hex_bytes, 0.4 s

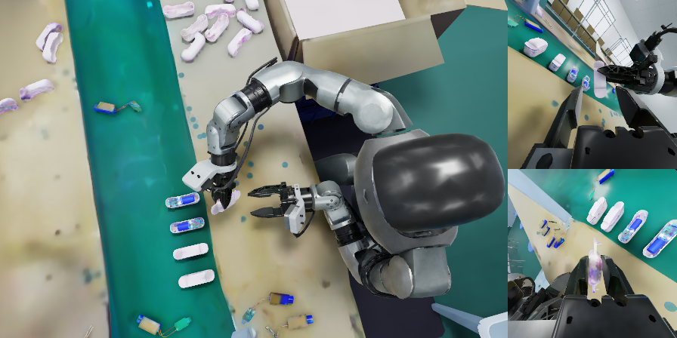R -73 747 88, -6 64 -76, -70 52 49, 17. L 0 748 86, -99 6 -9, -11 -69 71, 49. Camera 864, 0 98 22, 100 0 0

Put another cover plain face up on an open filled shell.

8497B182286484C8BEFFF7FA80A807800800800641
